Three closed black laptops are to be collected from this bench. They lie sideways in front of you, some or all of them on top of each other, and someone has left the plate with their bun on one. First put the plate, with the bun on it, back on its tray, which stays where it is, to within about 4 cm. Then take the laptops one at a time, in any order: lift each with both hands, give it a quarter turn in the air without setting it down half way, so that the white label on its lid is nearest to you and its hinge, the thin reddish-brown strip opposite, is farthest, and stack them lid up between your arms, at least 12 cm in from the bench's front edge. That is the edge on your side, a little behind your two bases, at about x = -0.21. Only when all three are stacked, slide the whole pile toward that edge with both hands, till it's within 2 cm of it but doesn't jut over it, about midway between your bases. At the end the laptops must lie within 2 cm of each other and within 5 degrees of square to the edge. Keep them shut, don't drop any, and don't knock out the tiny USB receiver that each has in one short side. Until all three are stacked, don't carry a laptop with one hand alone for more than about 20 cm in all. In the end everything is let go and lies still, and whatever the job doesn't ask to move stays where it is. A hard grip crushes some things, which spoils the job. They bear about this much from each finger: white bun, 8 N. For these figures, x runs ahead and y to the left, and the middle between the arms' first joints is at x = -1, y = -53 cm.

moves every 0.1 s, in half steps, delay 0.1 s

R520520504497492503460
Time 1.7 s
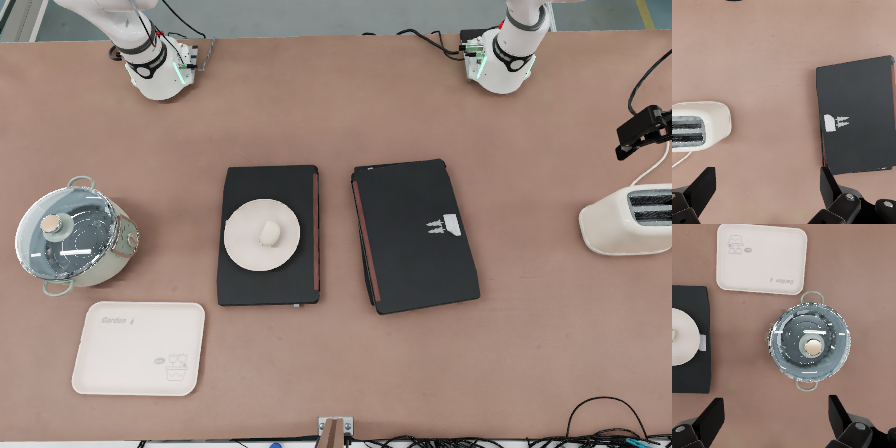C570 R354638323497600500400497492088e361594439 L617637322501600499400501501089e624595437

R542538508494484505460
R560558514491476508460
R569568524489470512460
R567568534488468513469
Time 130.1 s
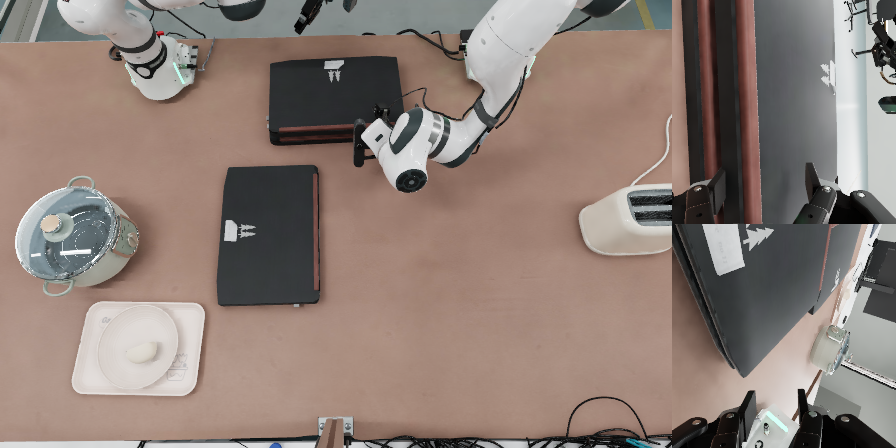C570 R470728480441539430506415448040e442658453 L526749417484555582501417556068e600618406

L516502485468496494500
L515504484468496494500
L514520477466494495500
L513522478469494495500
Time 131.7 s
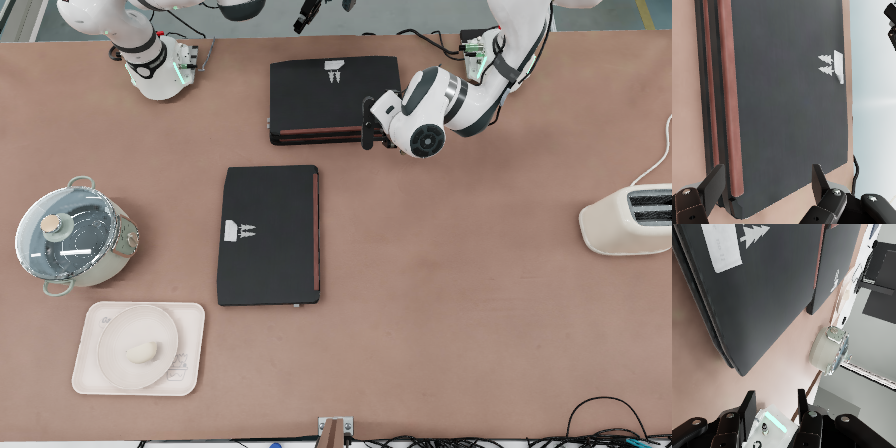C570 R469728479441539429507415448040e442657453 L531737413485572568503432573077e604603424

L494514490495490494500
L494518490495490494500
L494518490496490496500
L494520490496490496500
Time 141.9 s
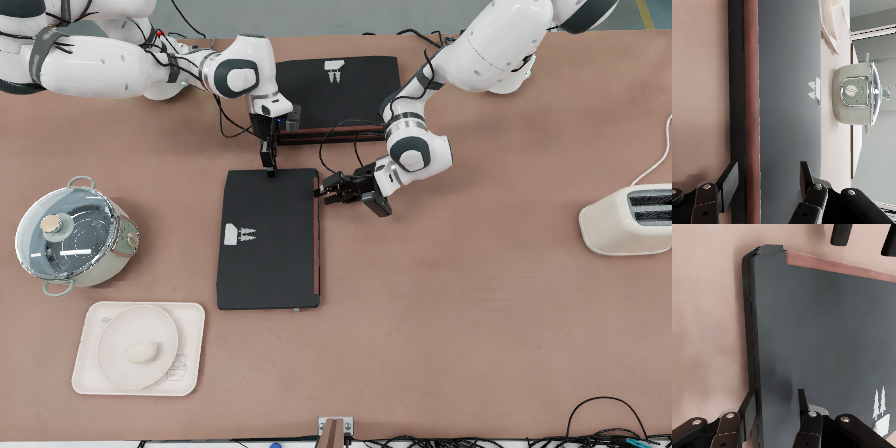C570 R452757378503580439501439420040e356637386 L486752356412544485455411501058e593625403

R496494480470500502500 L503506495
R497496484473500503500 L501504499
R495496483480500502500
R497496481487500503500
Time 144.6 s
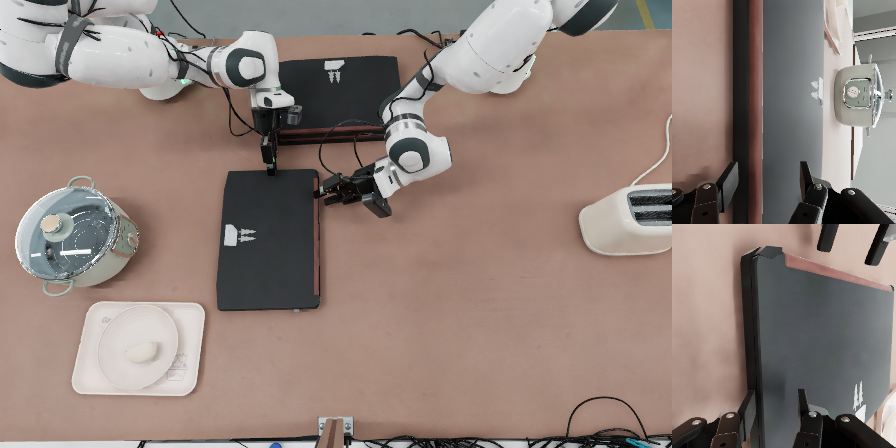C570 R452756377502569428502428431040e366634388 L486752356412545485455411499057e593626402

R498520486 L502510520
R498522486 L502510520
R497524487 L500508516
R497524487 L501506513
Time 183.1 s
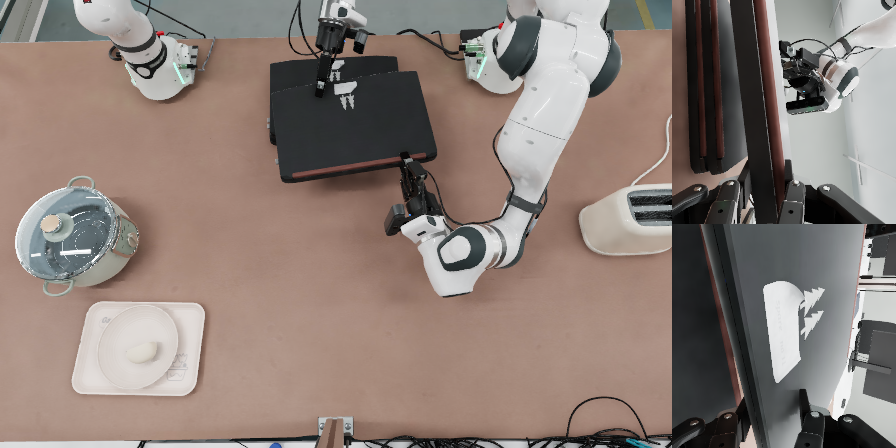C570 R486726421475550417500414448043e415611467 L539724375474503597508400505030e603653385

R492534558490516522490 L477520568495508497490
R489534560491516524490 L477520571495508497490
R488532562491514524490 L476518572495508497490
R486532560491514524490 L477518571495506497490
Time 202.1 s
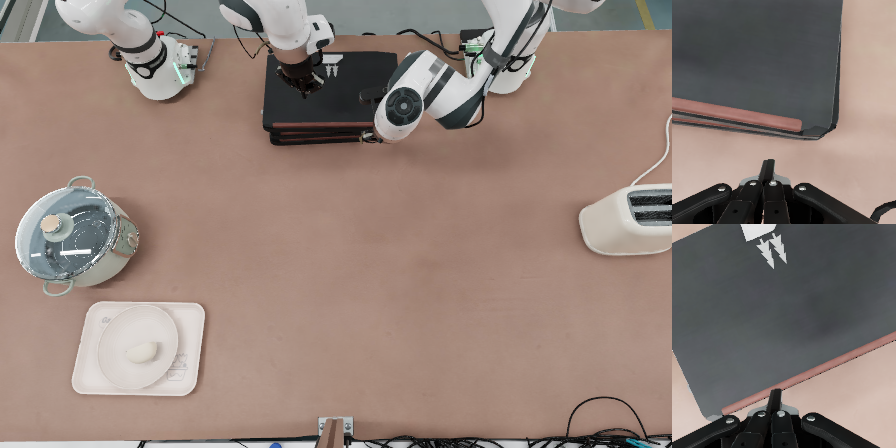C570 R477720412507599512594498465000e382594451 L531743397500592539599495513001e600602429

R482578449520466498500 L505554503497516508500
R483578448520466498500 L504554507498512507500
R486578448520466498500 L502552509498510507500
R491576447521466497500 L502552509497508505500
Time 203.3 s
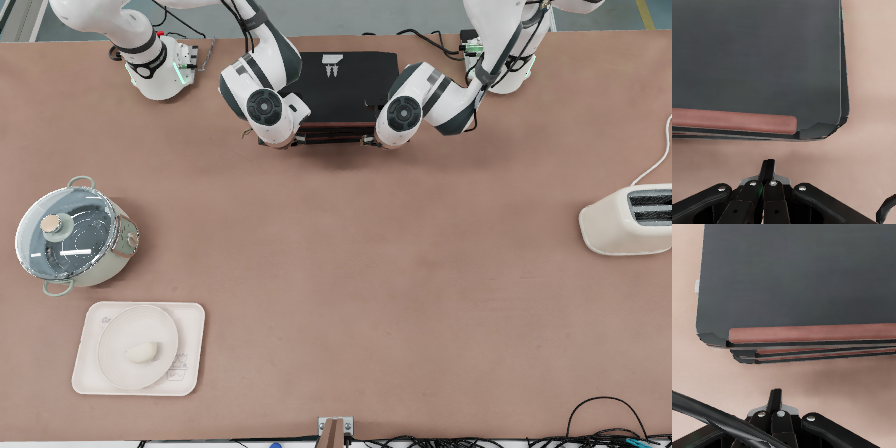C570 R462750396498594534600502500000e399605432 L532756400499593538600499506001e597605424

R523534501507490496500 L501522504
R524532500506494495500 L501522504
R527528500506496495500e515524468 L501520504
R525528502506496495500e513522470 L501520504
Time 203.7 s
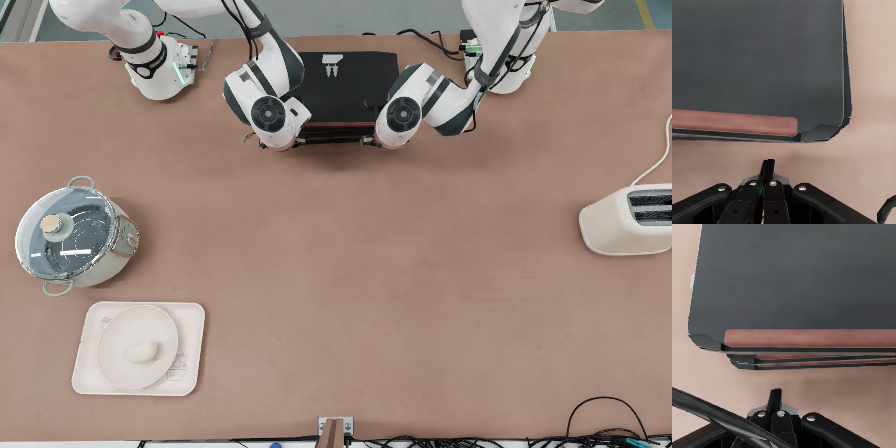C570 R462755398497593535600502503000e401607430 L532757401499593538600499506001e597606423

R522528504504496496500 L501520504
R518528503503496497500 L501520504
R517528504503494497500 L501520504
R517526504504494499500 L501520504
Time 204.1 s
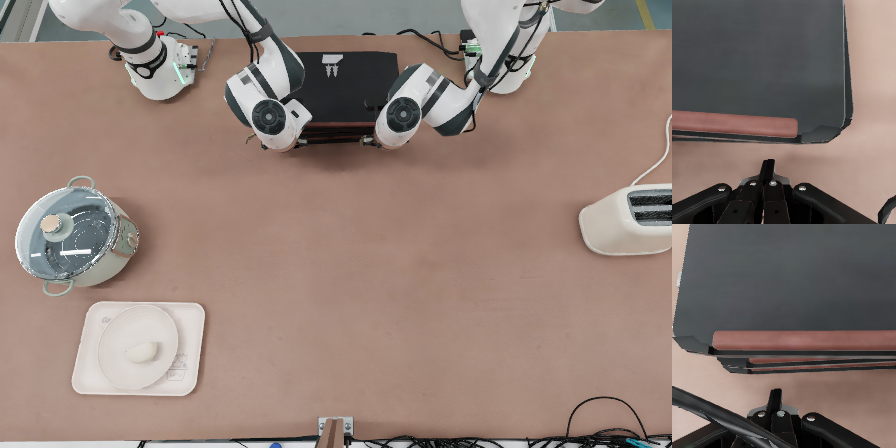C570 R463757399498593536600501503000e401609428 L532758401499593538600499506001e597606423

R515522502504494499500 L501518504
R516516500 L503518503
R517512495 L501516501
R517510495 L501516501
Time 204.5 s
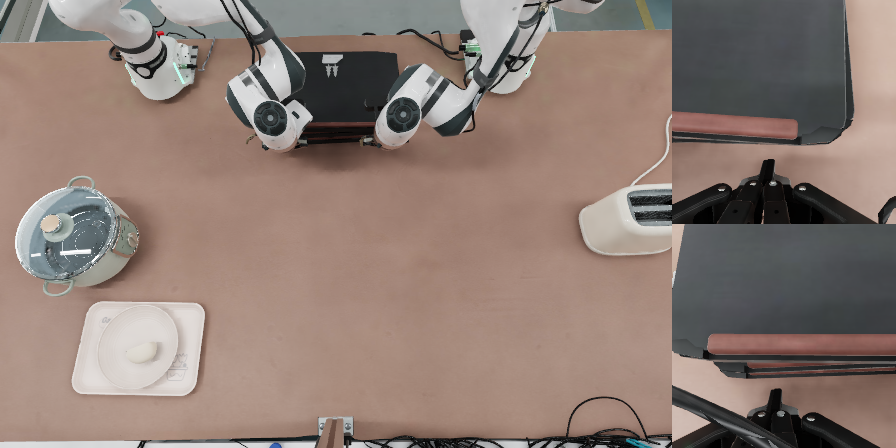C570 R463759400498593537600501503000e402609427 L532758401499593538600499506001e596606423

R519510494 L501514501
R517510495 L501510501
R514510495 L499506501
R509506498 L500500500
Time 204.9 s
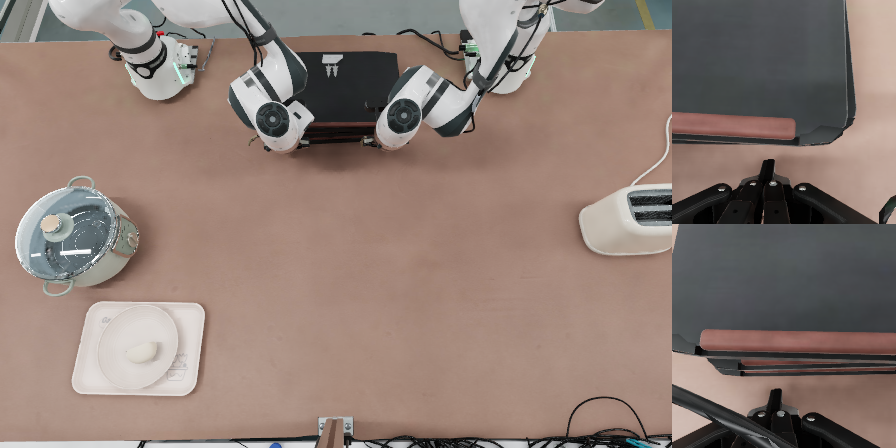C570 R464760399498593537600500505000e403610427 L532760402498593538600500505001e596607422

hold
R500496503
R498494504
R497492505
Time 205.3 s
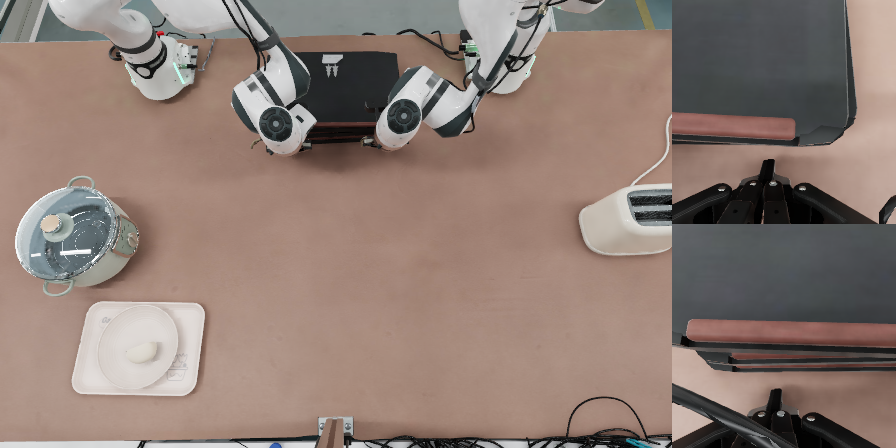C570 R465761398498593537600500506000e404612426 L532760402498593538600500504001e596607422

R498494504
R497494503
R497494503
R497494503
R499494501
R499494501
R497496503
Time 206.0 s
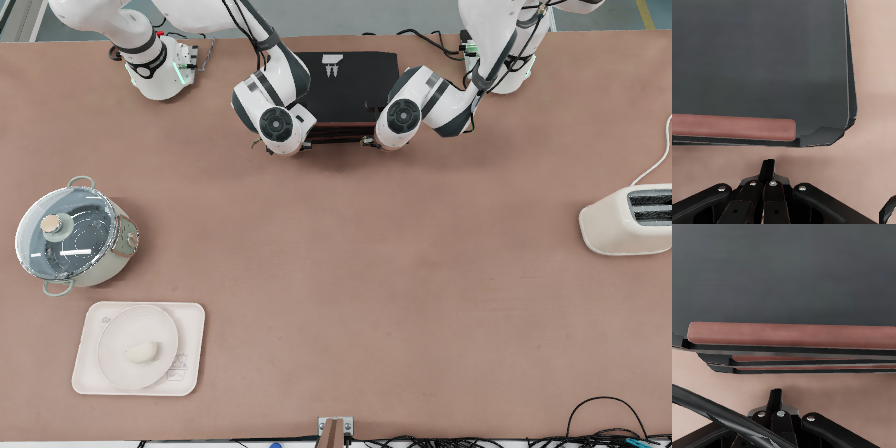C570 R465760399498592538600500505000e404612426 L532760402498593537600500504001e596607422

R496496501
R496498501
R494500502 L499496499
R494502502
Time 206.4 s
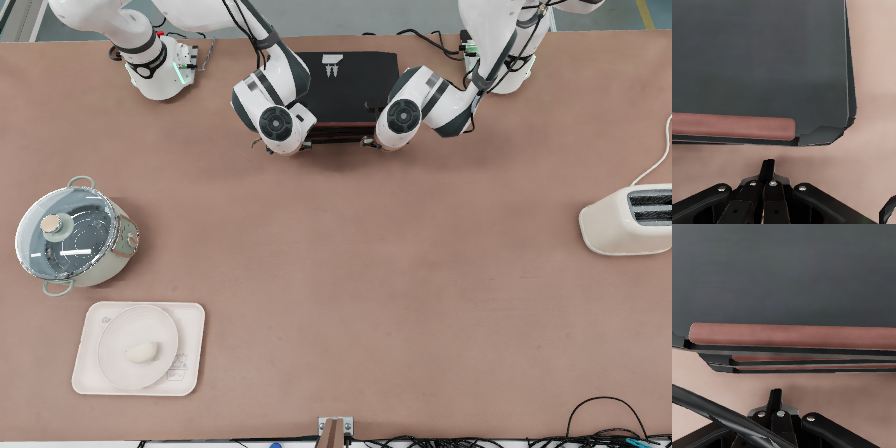C570 R465760399498592538600500505000e404611426 L532760401498593537600500504001e596607422

R494502502
R494504508 L500500506
R496504514497502500500 L501504513
R497506518 L500506518
R499508520 L500510524
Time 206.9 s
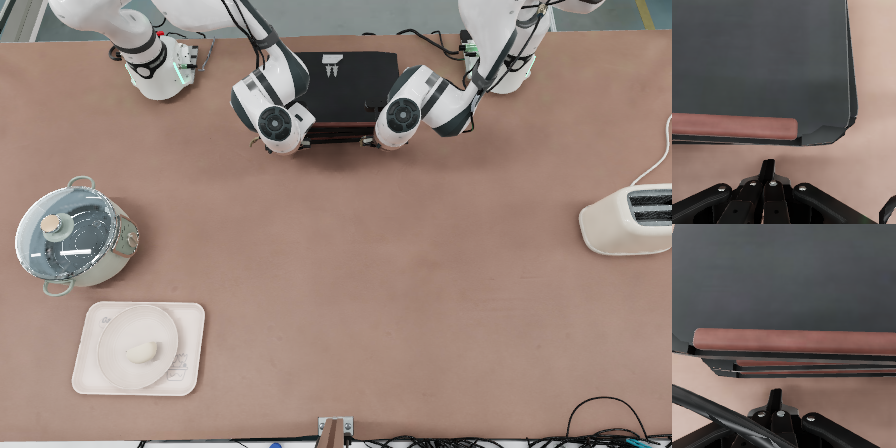C570 R464760400497592539600501505000e404611426 L532760402498593537600500504001e596607422

R500506521 L501510526
R502506520 L501508528501500499500
R503504519497502500500 L503508527
R503502516e494496500 L503506527
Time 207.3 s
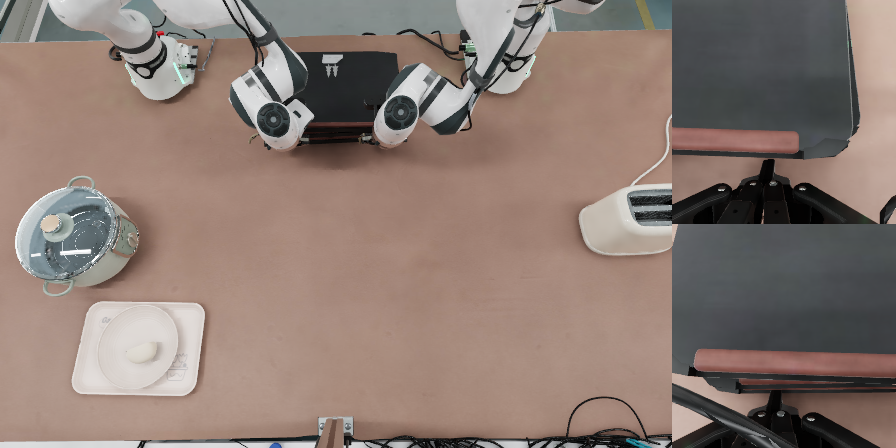C570 R463761404497592539600501505000e403610427 L531761404500593537600500502001e595607423

R505502514e493498498 L503506527
R504502520499502501500 L502504530504496499500
R501502528500500503500 L502504533504496499500
R499502535501500504500 L502502536506496498500
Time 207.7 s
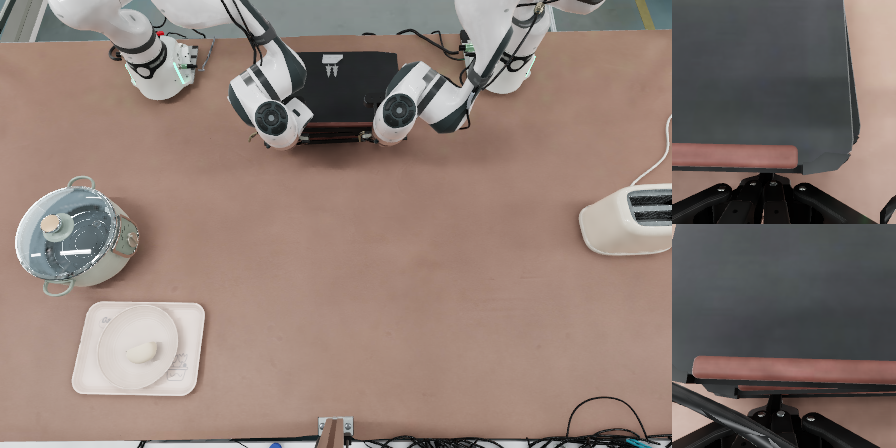C570 R464761404499592539600499504000e402610426 L532761406500593538600499501001e595607423

R499502541502498506500 L502502538506496498500
R498502549505498506500 L505502541507498496500
R497502554505498506500 L504502547509498498500
R496502559507498507500 L505502551510498496500
R496502562507498507500 L505502554510498496500
R496502568508498509500 L505502560510498496500
R496502571508498509500 L505502563510498496500
R495502573508498509500 L504502565510498496500
R495502579508498509500 L506502570510498496500
R495502582508498509500 L505504573510498496500
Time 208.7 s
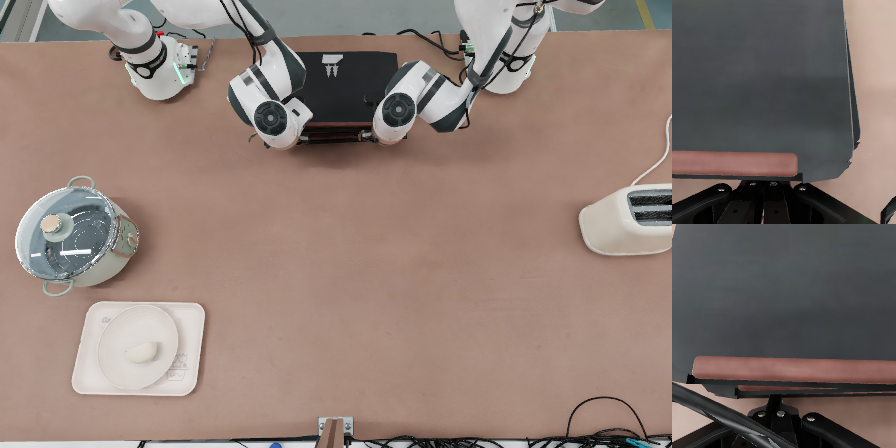C570 R464761404499592539600499504000e402610426 L532761407501593538600499501001e595607423

R495502585508498509500e497494508 L505504575510498496500
R495504585508498509500e497494508 L505504578510498496500
R495506585507498507500 L506504580510498496500
R495508585506498510500 L506504580510498496500
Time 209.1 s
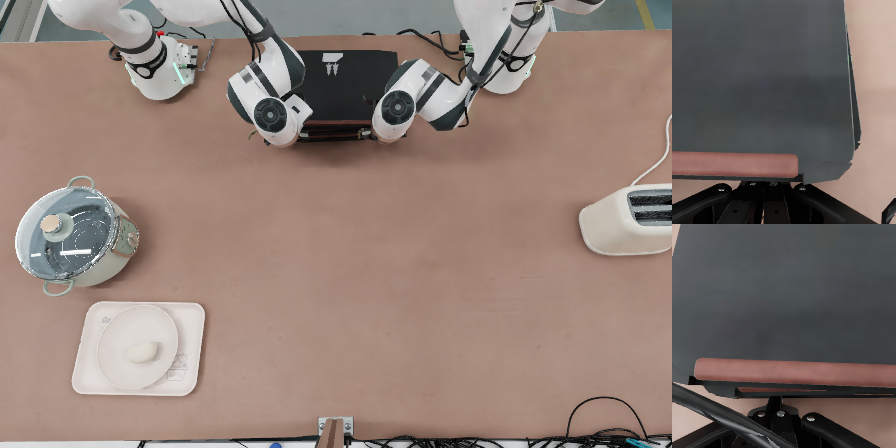C570 R464759407500592540600498505000e401609427 L532761408501593538600499501001e595607423

R492512585506500510500 L506504583512498495500
R491514580506500510500 L507504587512498495500
R500500500500500500500 L500500500500500500500
hold
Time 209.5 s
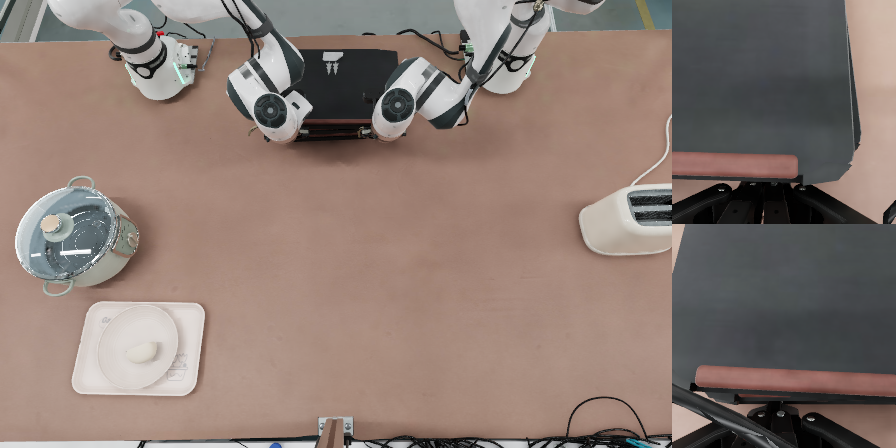C570 R464759408500592540600498505000e400608427 L531761409501593537600499501001e595607424

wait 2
R501500492 L499500493
R501500486 L500500484
R501500480 L500500482
R503504479 L501500483503496500500
R506508476497500503500 L504500489503494500500
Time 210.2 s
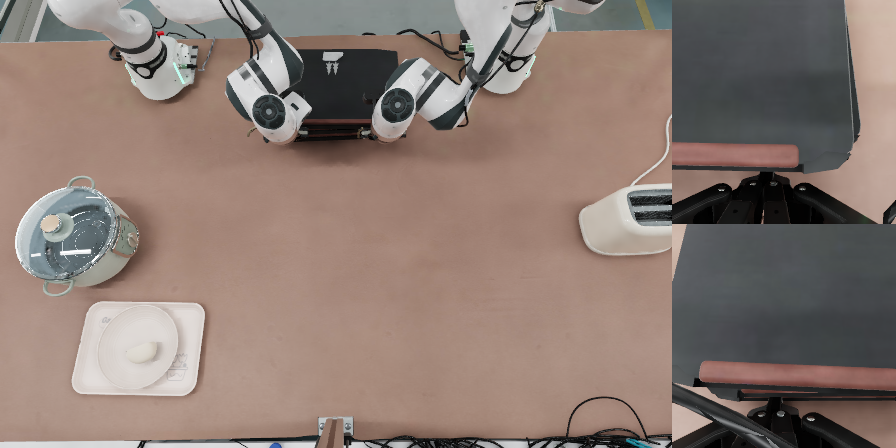C570 R463759407500592540600498504000e400608427 L531761407500593536600500500001e595607424

R510512475496500504500 L505500493503494500500
R513514475494500505500 L504498496503494500500
R513514478494500505500 L501498499503494500500
R513514481496500504500 L501498501503494500500
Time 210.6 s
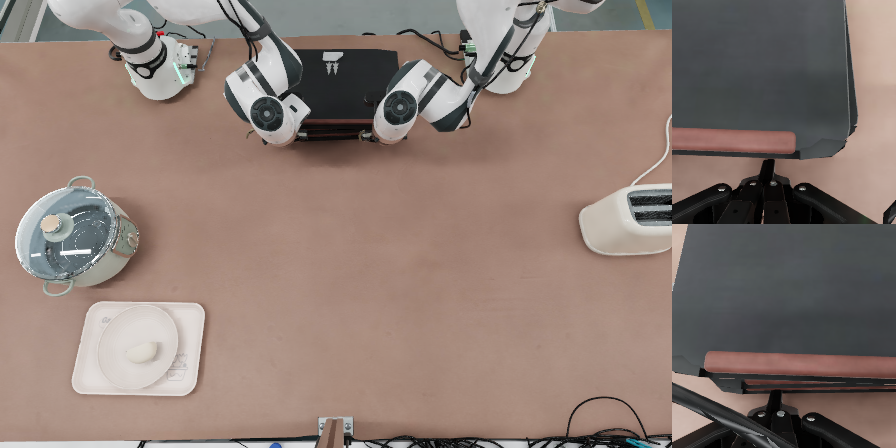C570 R463759406501592539600498504000e400608426 L532761405500593536600500502001e596607423

R511516482496500504500e511514485 L500498503503496500500
R512516484496500504500 L500498503503496500500
R512516484496500504500
R512516484496500504500
R512514487 L498498504
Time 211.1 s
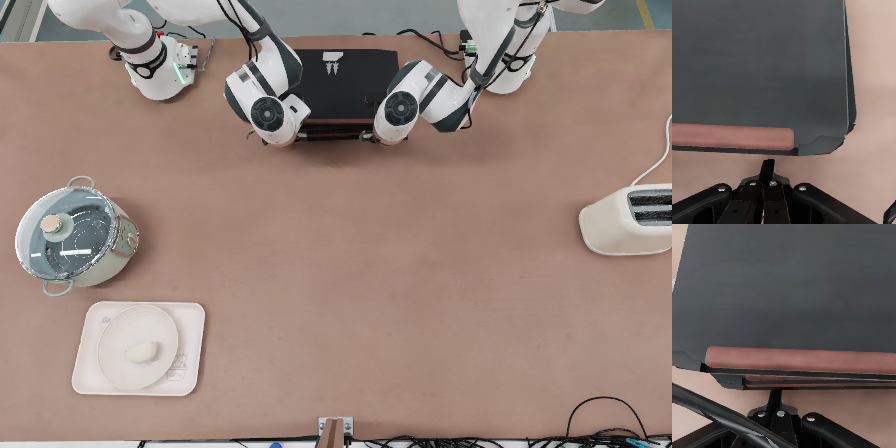C570 R463759405499592539600499505000e400609426 L532760405499593536600500503001e596607423

R510512491 L498500507
R509510495 L498500507
R503506497 L500500506
L498500504
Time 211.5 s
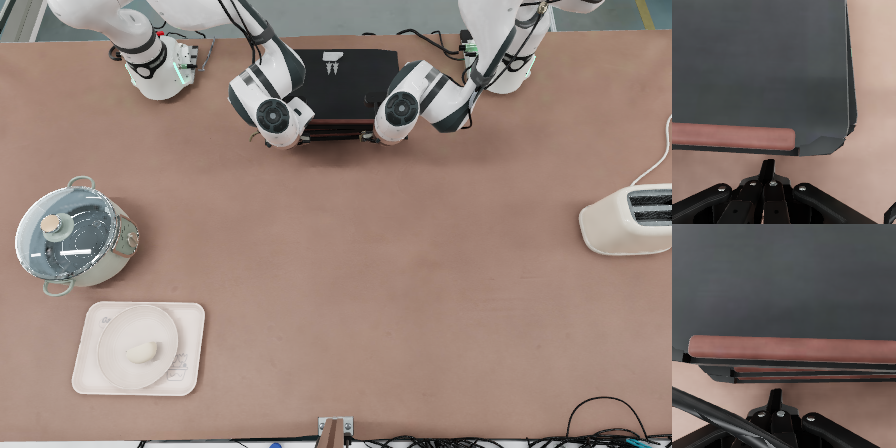C570 R465761403499593538600500504000e401610425 L532760405499593537600500503001e596607423

L500502503
R497494500
R499494501
R499494501
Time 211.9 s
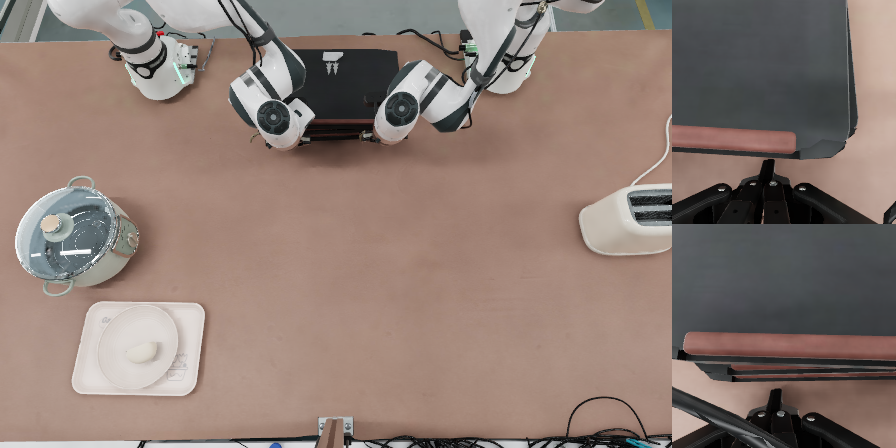C570 R465761403499593538600500504000e401610424 L532760406499593537600500504001e596607423

R499494501
R499494501
R499494501
R499494501
R495496507 L500506506
R493498514 L498508510
R490500519 L498508515501502501500
R487500525500502503500 L496508517
R486500526 L498508515
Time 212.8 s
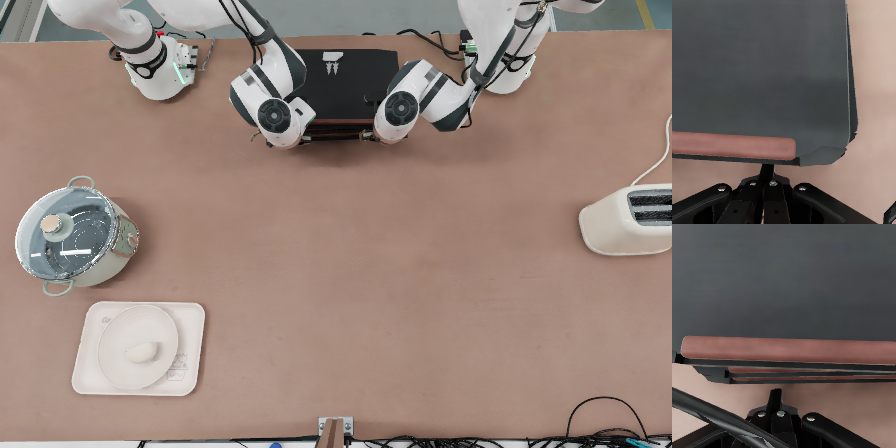C570 R465761404499593538600500504000e401610424 L532760407499593538600499504001e596606423

R487500525 L499508514
R487500525500500503500 L499508514501502501500
R487500528 L500508516
R487500530503498503500 L499506520503502500500
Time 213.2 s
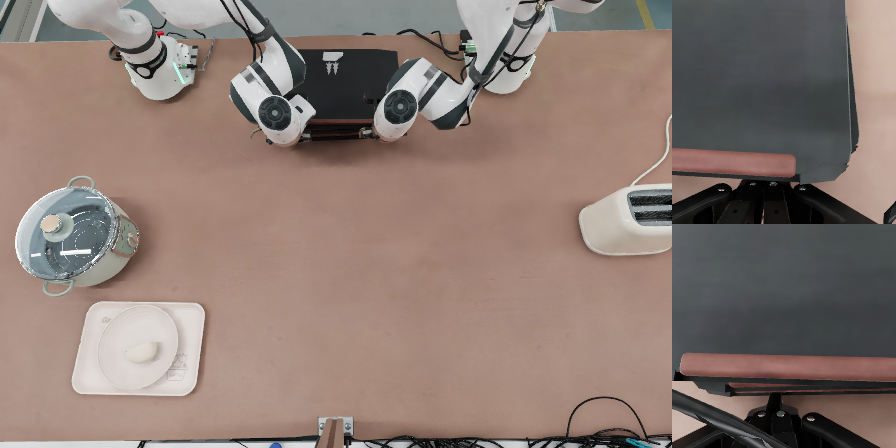C570 R465761407498592538600501503000e401610425 L532761409499592539600499503001e596606423

R487500533 L500508527
R486500539505498503500 L501508534504504499500
R484500546505498503500 L502508541506504498500
R484500551507496505500 L503508546507504496500
R484500557507496505500 L504508550507504496500
R482500561508496506500 L504508555509504498500
R482500564510496505500 L503510558510504496500
R483500568510496505500 L503510561510504496500
R483500571510496505500 L504510565510504496500
R481500575510496505500 L504510568509504495500
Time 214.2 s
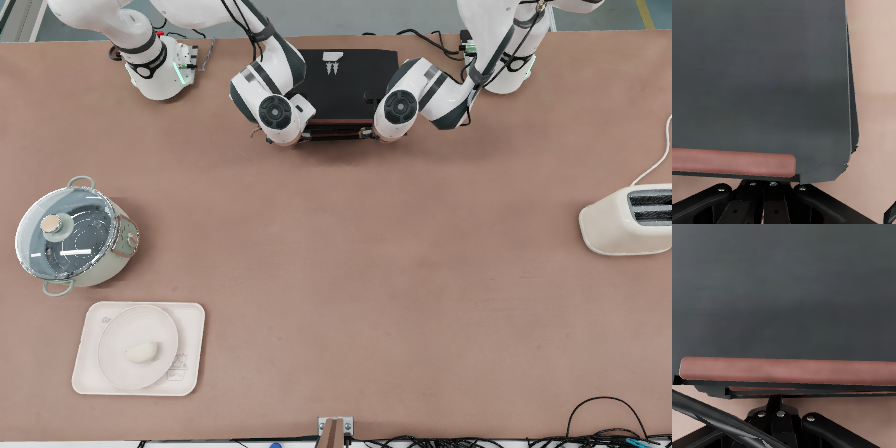C570 R465761407498592538600501503000e401610425 L532760409499592539600499503001e596606423

R482500580508496506500 L505510573509504495500
R482500582508496506500 L504510577509504495500
R482500585510496505500 L506510580509504495500
R482500588510496505500 L506510583509504495500
R500500500500500500500 L500500500500500500500
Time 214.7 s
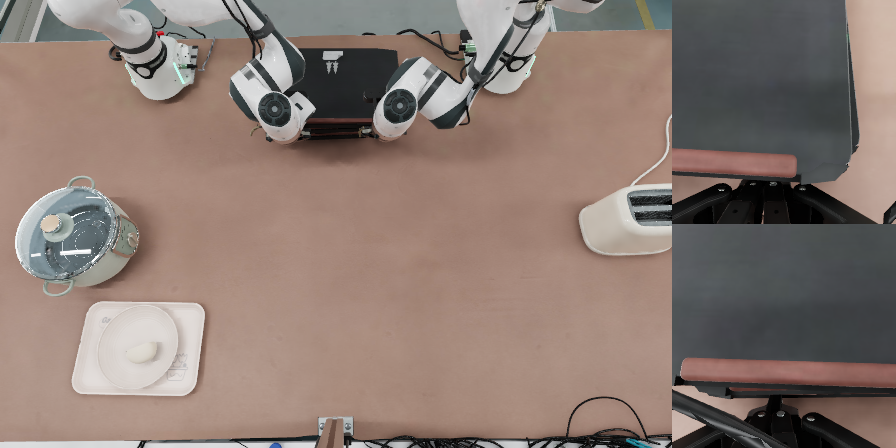C570 R465761408498593537600500504000e401609426 L531760410499592539600499503001e596606423

hold
hold
hold
R500500494 L502502493
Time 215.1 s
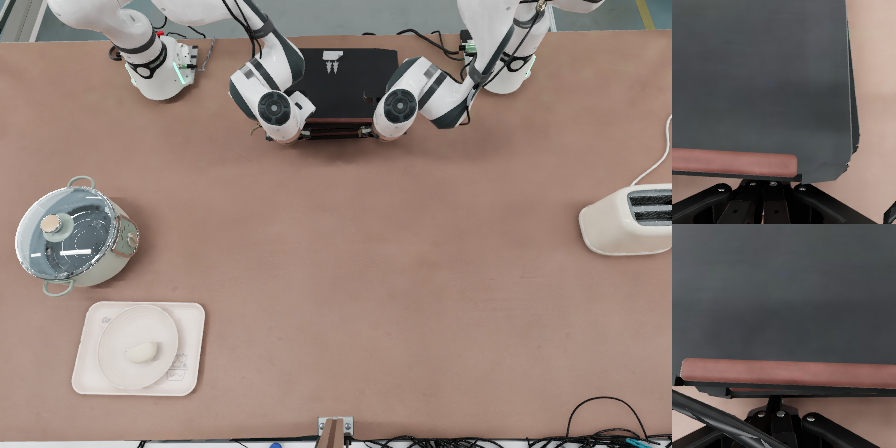C570 R465761408498593537600500504000e401609426 L531760410499592539600500503001e596606423

R499500487 L502502487
R501500483 L503502482
R499502487 L501502483
R498504489 L500502479
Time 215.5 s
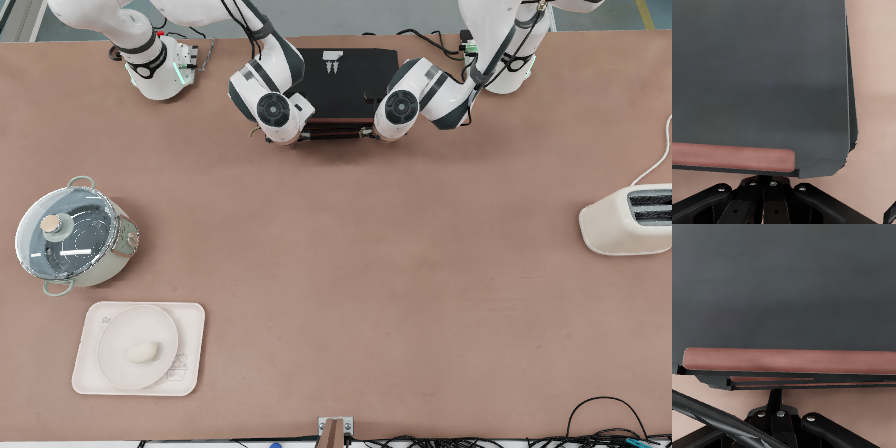C570 R465760406499593537600500503000e400609426 L532760409499592539600500504001e597606423

R496506490 L497502476496504498500
R495506491 L497504476494504500500
R496506496 L498504480494504500500
R496508498 L500506482
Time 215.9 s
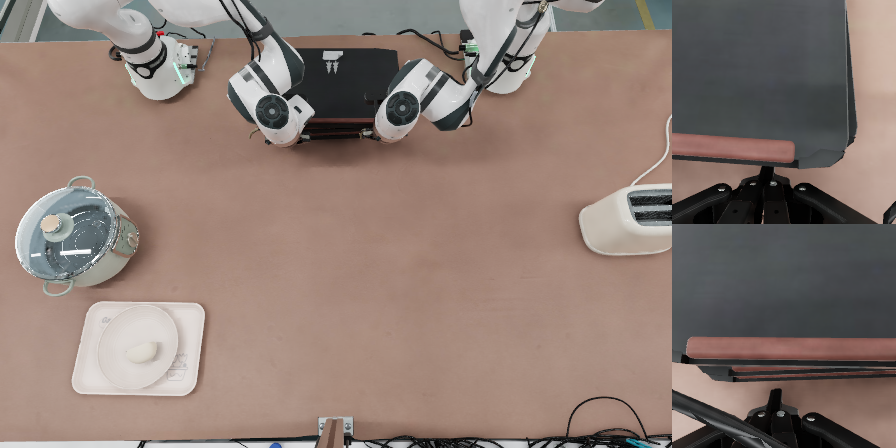C570 R464760404499593536600500502000e400609426 L532760408498592539600500505001e597606422

R497508500 L500506482
R497508500 L500506482
R499508499 L500506482
R500508497 L500506484
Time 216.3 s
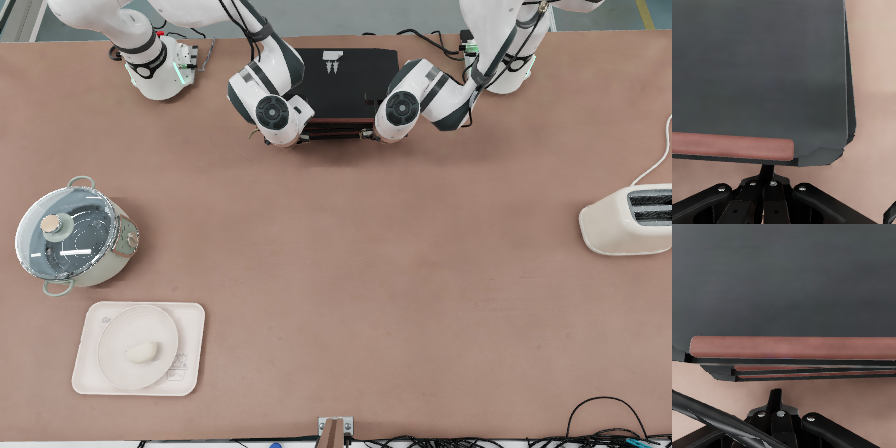C570 R464760404498593537600501502000e400609425 L532760407499592538600500503001e597606422

R501506499 L498506489
R501504499 L498506494
L496506498
L496504501
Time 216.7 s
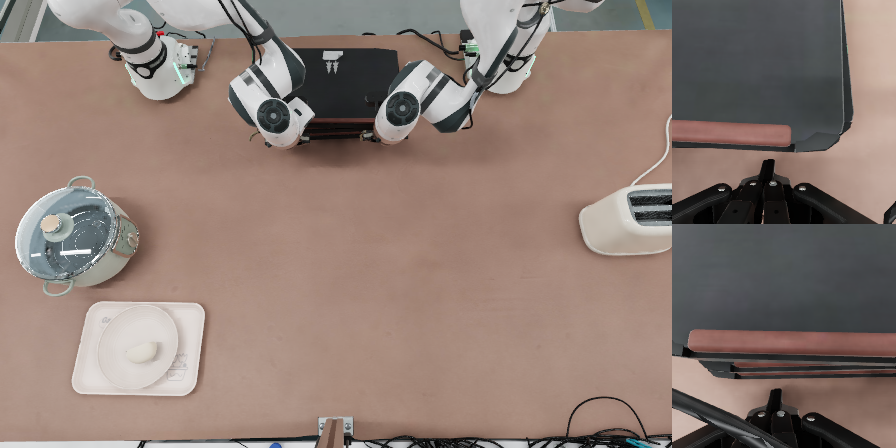C570 R464761404498593538600501504000e401610425 L532760405499593537600500503001e597606422

L497504503
L497502503
L497502503
hold
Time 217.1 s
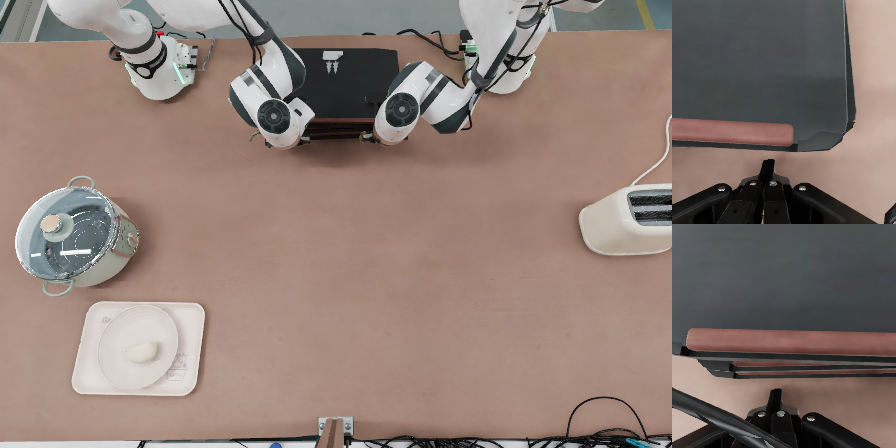C570 R464761404498593538600500504000e401610424 L532761405499593537600500503001e597607422

hold
hold
hold
hold
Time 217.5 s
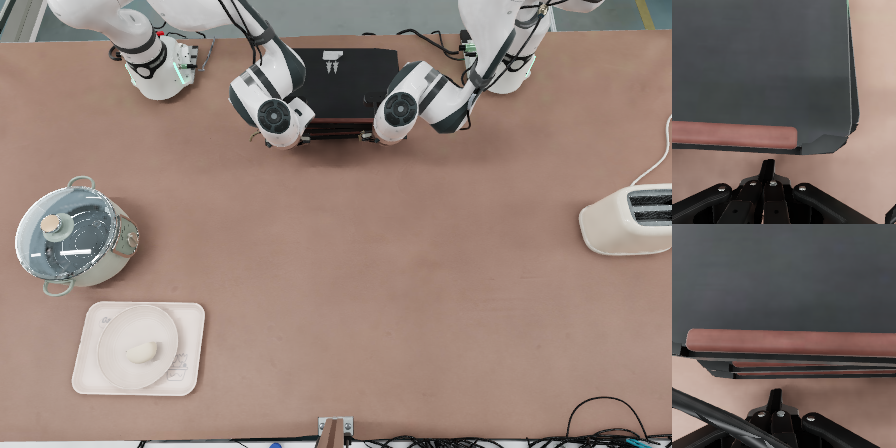C570 R464761404498593538600500504000e401610425 L531761406499593537600500503001e596607422

hold
R498500510499502499500 L500502506
R496502517 L499504514
R496502525 L497504521
R492502531 L497504527501502499500
R492500531 L501504528
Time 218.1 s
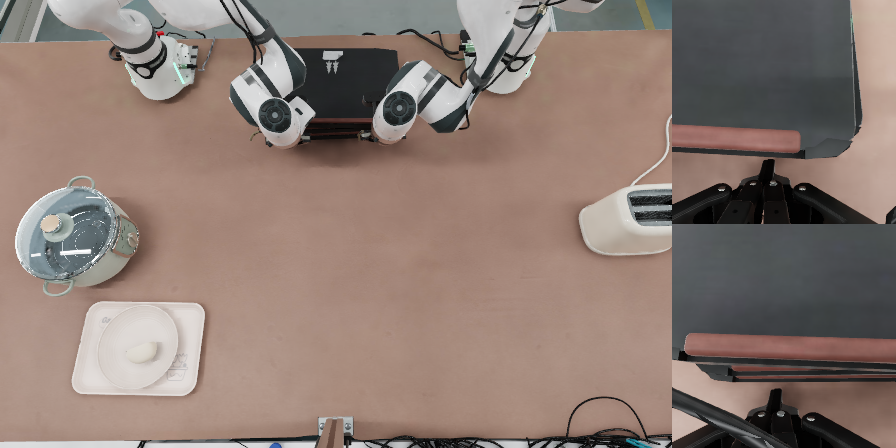C570 R464762405497592538600501505000e402610425 L531761407499593537600500503001e596607422

R494498529499506499500 L503502527
R494496529500506497500 L507502529504500499500
R495496531500506497500 L508500530
R495494537501508499500 L509500535506500498500
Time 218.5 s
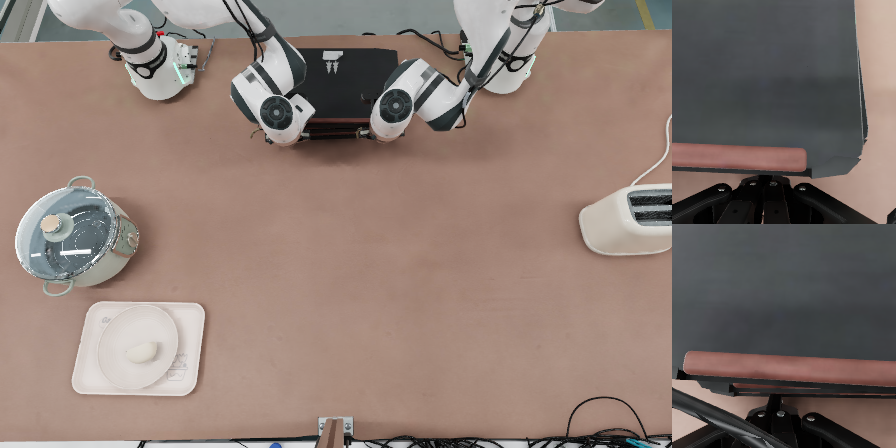C570 R463762408496592538600502506000e402610425 L530762409500593538600499502001e595607422

R495494542503506500500 L509500540507502499500
R494494551506506500500 L509500543509502498500
R493494559507506502500 L509500553509502498500
R492494566507506502500 L509500559510502496500
R491494572508506503500 L512500564512504495500
R490494576510504502500 L511500570512504495500
R489494582511504504500 L511502573512504495500
R489494584511504504500 L512502577512504495500
R489494587511504504500 L512502580512504495500
R490494591511504504500 L512502583512504495500
